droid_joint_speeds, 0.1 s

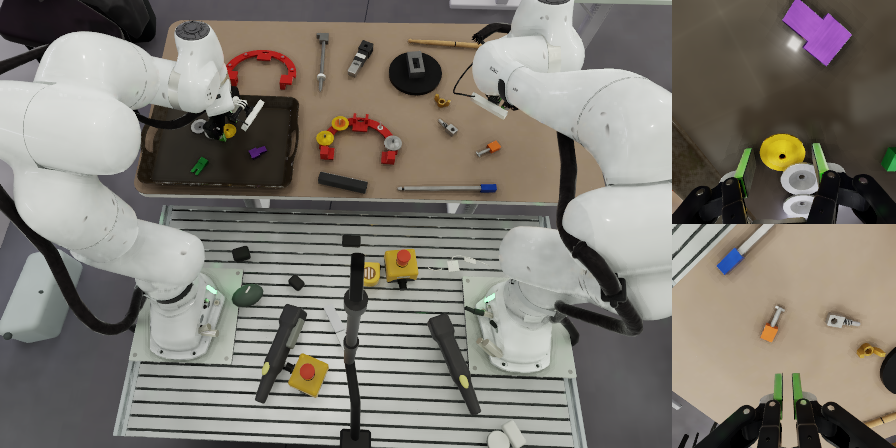R joints -8 -27 19 -147 6 125 -139, 412 -342 150, 7 -5 -100, 55 83 0, 12. L joints -12 -7 3 -150 3 144 99, 425 339 15, 0 2 -100, -95 31 0, 60. Camera -313 9 1073, 41 2 -91, 4 -100 -1

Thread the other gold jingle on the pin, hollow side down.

[0.00, 0.00, 0.00, 0.00, 0.00, 0.00, 0.00, 0.86, 0.00, -0.01, 0.00, 0.00, -0.02, 0.00, 0.01, 0.36]
